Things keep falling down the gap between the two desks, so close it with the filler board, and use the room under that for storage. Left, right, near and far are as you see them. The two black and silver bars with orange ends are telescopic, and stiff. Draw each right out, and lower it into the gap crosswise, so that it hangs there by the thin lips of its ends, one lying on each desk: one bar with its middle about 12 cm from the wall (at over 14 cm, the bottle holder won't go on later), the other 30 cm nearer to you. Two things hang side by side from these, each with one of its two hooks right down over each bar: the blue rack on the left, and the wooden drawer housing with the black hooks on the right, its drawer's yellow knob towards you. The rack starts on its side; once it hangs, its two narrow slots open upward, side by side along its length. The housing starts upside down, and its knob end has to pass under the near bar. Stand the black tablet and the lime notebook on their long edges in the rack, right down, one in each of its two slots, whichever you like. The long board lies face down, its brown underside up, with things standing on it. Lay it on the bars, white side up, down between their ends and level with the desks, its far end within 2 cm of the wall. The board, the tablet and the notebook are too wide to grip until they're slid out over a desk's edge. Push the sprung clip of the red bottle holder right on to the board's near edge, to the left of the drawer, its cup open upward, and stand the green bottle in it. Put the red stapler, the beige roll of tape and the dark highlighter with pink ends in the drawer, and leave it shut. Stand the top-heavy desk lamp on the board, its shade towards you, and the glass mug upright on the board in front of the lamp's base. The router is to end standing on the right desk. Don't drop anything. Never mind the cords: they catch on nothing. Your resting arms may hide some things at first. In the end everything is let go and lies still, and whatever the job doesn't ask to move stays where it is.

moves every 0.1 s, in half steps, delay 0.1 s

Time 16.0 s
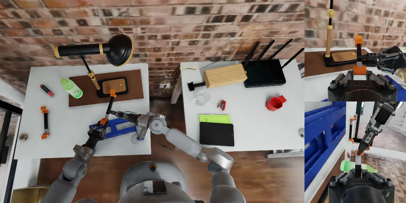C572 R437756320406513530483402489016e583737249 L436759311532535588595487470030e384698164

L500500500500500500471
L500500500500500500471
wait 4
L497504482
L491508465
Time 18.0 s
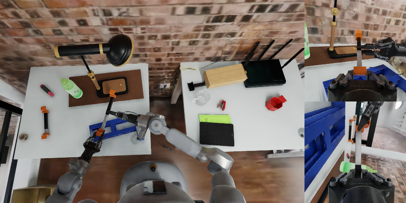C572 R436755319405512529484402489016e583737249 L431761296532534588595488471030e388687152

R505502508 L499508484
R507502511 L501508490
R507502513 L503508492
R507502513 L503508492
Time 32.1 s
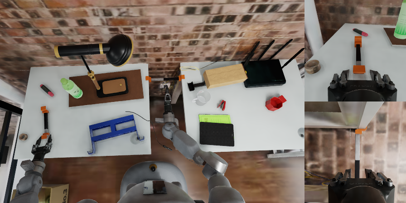C572 R524791376497499600501400499036e577741244 L341784291483550585598500520055e379685162

L495510510
L495510510
L495510510
L497508506
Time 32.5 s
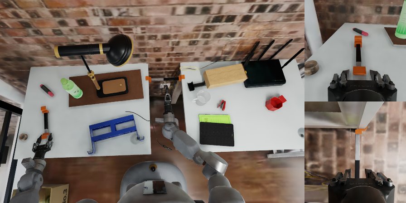C572 R524791376497499600501400499036e577741244 L340785294483550585598500520055e378686165

L498504502498498500460
L498502498498498500460
L502500502500500500460
L502500500500500500471
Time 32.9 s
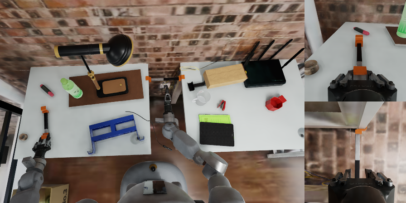C572 R524791376497499600501400499036e577741244 L339786294482550585598500521030e378687165

L502498500500500500471
L500498500500500500471
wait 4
L500488500
L500476500
L502442502
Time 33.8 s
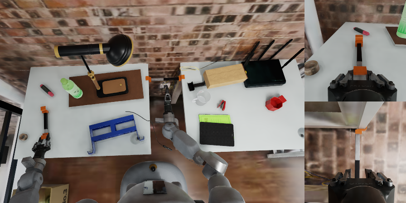C572 R524791376497499600501400499036e577741244 L339785294482551584598501521030e378685164

L502416502
L526416502501512512490
L552430496502522522490
L561438491500524524490
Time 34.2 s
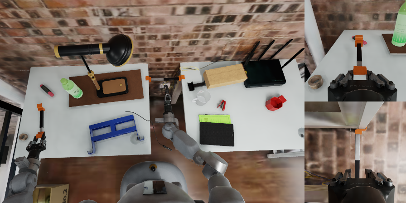C572 R524791376497499600501400499036e577741244 L342770293483550585599507516030e379677159

L559434491500524526490
L560430493502526526490
L559434491502526526490
L559434491500526526490
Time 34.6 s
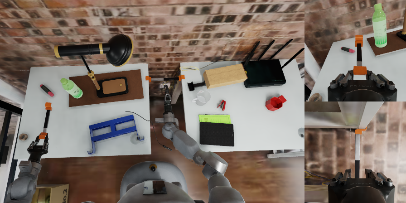C572 R524791376497499600501400499036e577741244 L353757291489548587596526498030e383669152

L561434491500524526490
L538458497501514514490e528502470
L514486501e519518482
L498496504
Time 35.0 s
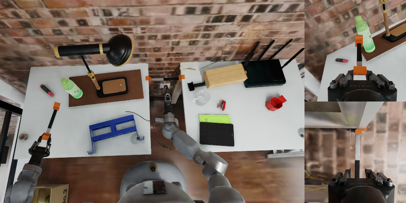C572 R524791376497499600501400499036e577741244 L362748289495547588591539485030e387664147

hold
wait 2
L522502518500506500490e491508509
L582502566502524500490e467526539
L660494619504546500490e438546579
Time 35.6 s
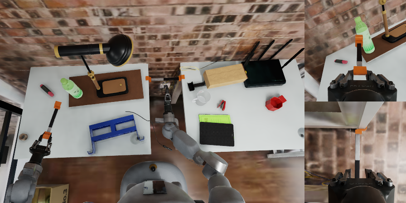C572 R524791376497499600501400499036e577741244 L365748293498547588590539481030e385667150

L722478644506564503490e421550617
L752460638509574511490e418538645
L746450608508574523490e427514658
L713450575509570531490e441488657
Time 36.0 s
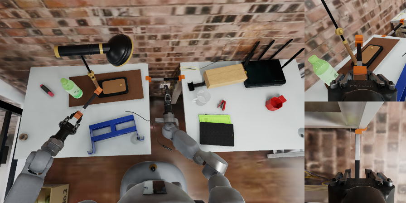C572 R524791376497499600501400499036e577741244 L409744320535545582570546445030e371674173

L668454546509560533490e459468638
L610468525507544532490e474460604
L561480511504526520490e489470561
L522494502501510508490e496488522
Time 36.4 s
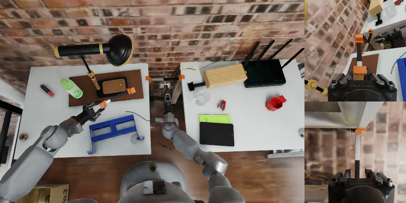C572 R524791376497499600501400499036e577741244 L439735330553551568533561428030e363669198

L506500500
hold
hold
hold
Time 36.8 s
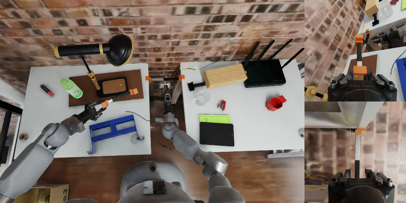C572 R524791376497499600501400499036e578740244 L441735330553553566529562427030e362668201

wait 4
R483464509493494507500
R468428521485488511500
R458394531487486515500
R452390530487486515500
R452396528485486515500
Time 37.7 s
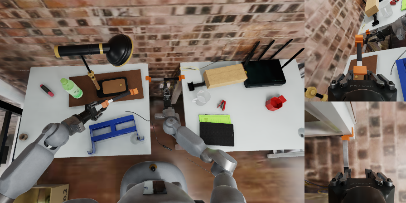C572 R519779380489509599508401510036e587736246 L441735330554552566529562427030e362668201

R454398528485486515500e528478520
R456396528485486515500e518482521
R460396529485486515500
R462394531485486515500
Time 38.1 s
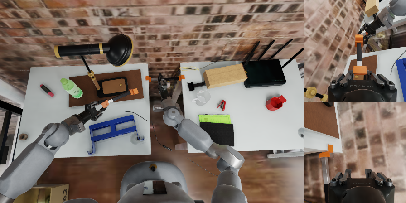C572 R509759385476522595517405526036e593730253 L441735330554552566529562427030e362668201

R462394531485488515500
R460396531485488513500e493476541
R460396531485486513500e485476543
R476432520493492511500
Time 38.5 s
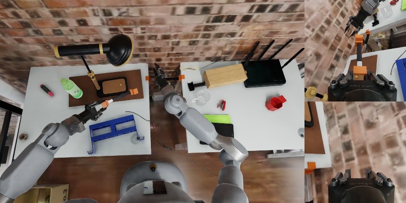C572 R502743390466531589522411539036e594725260 L441735330554552566529562427030e362668201

R495470510
R498504498
hold
hold
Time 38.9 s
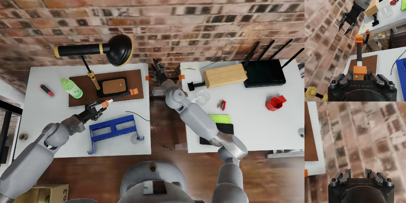C572 R500736392464531588524412540036e593723263 L441735330554552566529562427030e362668201

hold
R488494497500498500500e500496506
R457478487498490502500e504482520
R419454470498478502500e509460539
R392434451498466502500e517438555
R380434430494460498500e519418565
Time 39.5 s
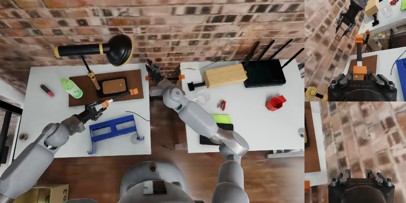C572 R489731387454532583521413545036e594718268 L441735330554552566529562427030e362668201

R382444411492458495500e522400568
R397458394487456491500e523388564
R426480384483458485500e525378556
R456496381482464481500e526372544
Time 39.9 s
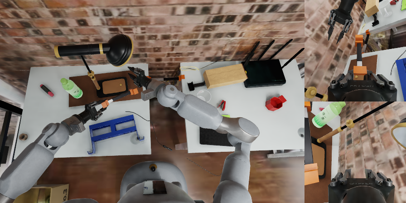C572 R466722367432541561503419558036e598698281 L441735330554552566529562427030e362668201

R485512387480470480500e525372532
R510522397478476480500e524380520
R529522417480484480500e521392508
R537520433482488481500e518410501
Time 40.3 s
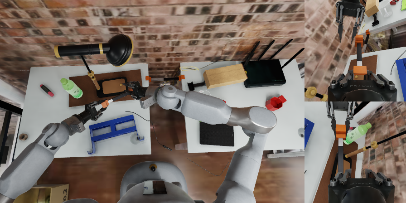C572 R463726344429558538481431570036e603675287 L441735330554552566529562427030e362668201

R534514451485492487500e514432497
R524508474491498493500e510458497
R513504491e504482498
R504502498
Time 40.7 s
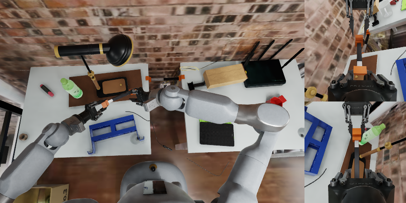C572 R468728335432567530473439575036e605662287 L441735330554552566529562427030e362668201

hold
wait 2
R506500502502500500510
R510498501502500498510
R487518509500500498507
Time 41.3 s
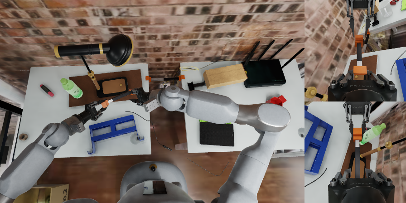C572 R469728335432567530473439575041e605662287 L441735330554552566529562427030e362668201

R461540517
R455548518
R465540517
R467534517
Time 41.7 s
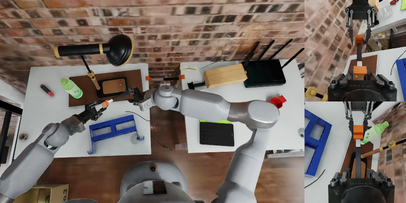C572 R462735338432567530472439575045e599665290 L441735330554552566529562427030e362668201

R481522510500500500460
R494510502500500500460
R500502504502500500466
R500502500500500500485
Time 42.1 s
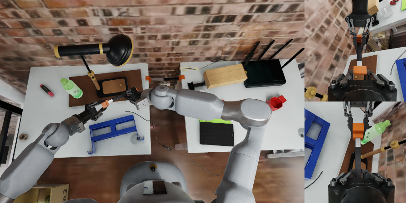C572 R459738340432567530472439575016e596667292 L441735330554553566529562427030e362668201

R502502500500500500485
R502502500500500500485
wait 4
R517504509
R534506517
R546510526
R549512530 L496502500
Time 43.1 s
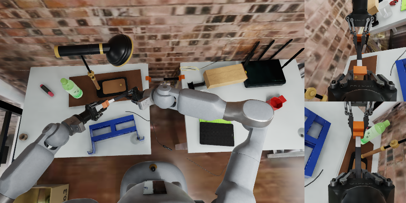C572 R462738341431566529472439574016e598667291 L442735330554552566529562427030e362668201

R544512528 L496502500
R540510527 L496500500
R536510523
R526506518
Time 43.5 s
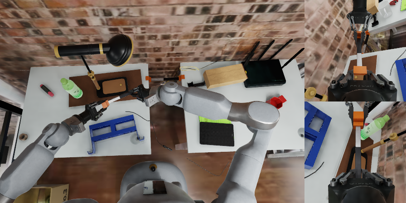C572 R468740344431566529472439574016e602667289 L442735329554552566529562427030e362668201

R521506516
R521506514
R523506516
R523506516
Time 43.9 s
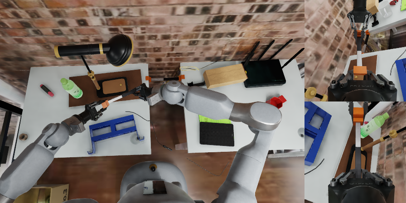C572 R471740346431566529472439574016e603667288 L441735329554552566529562427030e362668201

R523506516
R523506516
R521508514
R519508514
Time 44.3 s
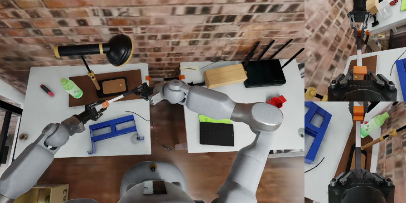C572 R472740346431566528472439574016e604667287 L442735329554552566529562427030e363668201

R519508514
R519508514
R519508514
R519508514
R519508514
R519508514
R519508514
R519508514
R519508514
R519508514
R519508514
R519508514 L498502502500498500522
R519508514 L498502502500498500522
R517506513 L498502500500500500519
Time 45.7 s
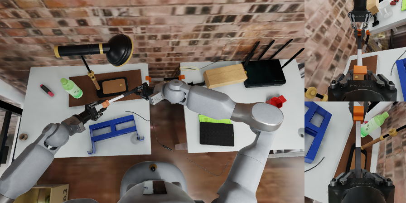C572 R474741347432567529472439574016e604667287 L441735330553552567530562428038e363668201

R498494502 L506502496500502500506
R496494500 L504502496
R496494500 L504502496
R496496500 L504502496
